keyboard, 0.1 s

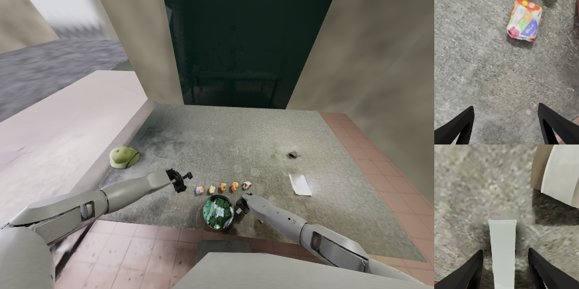R 191 1031 217, 2 100 3, 66 0 -75, 48. L -259 886 328, 12 99 6, 51 -1 -86, 66. Base. Camera 1047, 0 77 63, 100 0 0

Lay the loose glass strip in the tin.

R> w3 x1
